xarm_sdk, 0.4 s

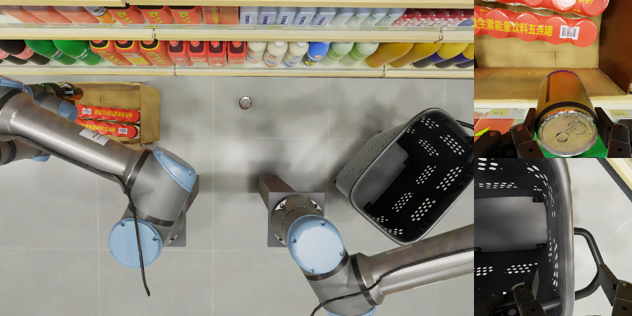R 269 -894 -615, 0 0 -100, 75 -66 0, 66. L 421 666 -811, 20 1 -98, -4 100 0, 64. Camera 231 -10 503, -6 -2 -100, 1 -100 2
right.set_servo_cartesian([269.5, -893.7, -614.9, 179.8, -0.1, 48.8])
right.set_gripper_position(643)
left.set_servo_cartesian([420.9, 666.4, -810.5, 180.0, 11.6, -177.7])
left.set_gripper_position(619)

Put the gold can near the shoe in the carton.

right.set_servo_cartesian([269.9, -894.4, -623.3, 179.8, -0.1, 48.9])
right.set_gripper_position(639)
left.set_servo_cartesian([420.9, 671.7, -812.8, 180.1, 11.5, -177.8])
left.set_gripper_position(230)
